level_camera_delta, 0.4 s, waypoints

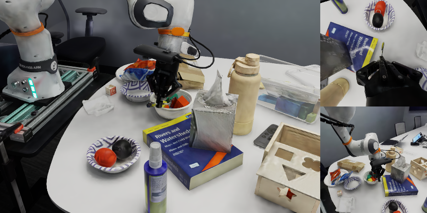R -4 483 813, -20 94 -28, -79 2 62, 2. Camera 577, 0 52 86, 100 0 0

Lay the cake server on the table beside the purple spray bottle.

R482433487502505500498
